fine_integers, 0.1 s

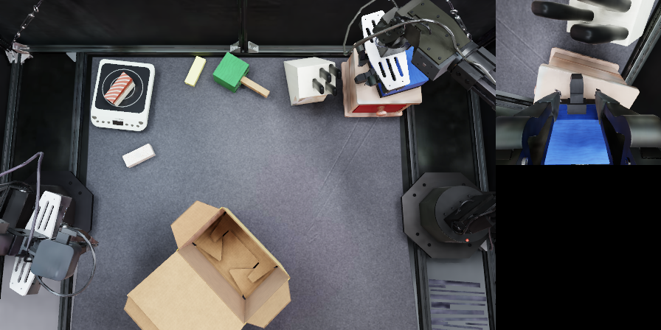R 304 -260 160, 3 -5 -100, 96 29 2, 36. L -55 274 237, -14 -46 -88, 97 -25 -2, 0. Camera -3 -1 857, 14 0 -99, 0 -100 0
30427,-26001,15986,18325,24783,-353,3613,-5498,27409,23718,22094,17143,-5806,0

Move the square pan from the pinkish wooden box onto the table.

30303,-26203,13565,18398,24757,-499,3630,-5503,27475,23182,22114,17271,-5708,0
